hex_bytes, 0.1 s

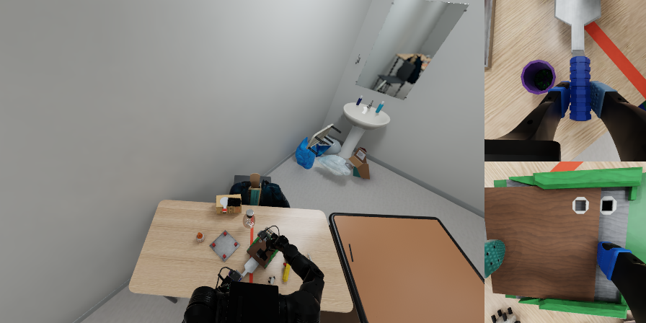R 150 1141 399, -34 93 14, 67 14 73, 94. L -8 1135 226, 39 82 43, 74 0 -68, 20. Camera 1195, 2 72 70, 100 -2 0

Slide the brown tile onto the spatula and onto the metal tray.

7FB7CA80780080080000D800800800800800800FEE
